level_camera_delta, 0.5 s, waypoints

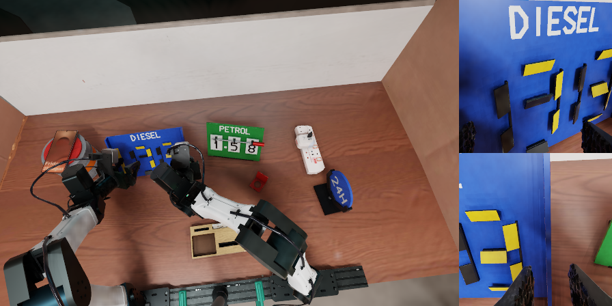R -167 744 355, -14 49 86, 99 -1 16, 26. L -357 754 341, 34 44 83, 94 -23 -26, 70. Camera 878, -2 89 45, 100 2 0

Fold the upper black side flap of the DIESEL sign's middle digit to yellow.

R500511510499503501499 L500500500500500500501
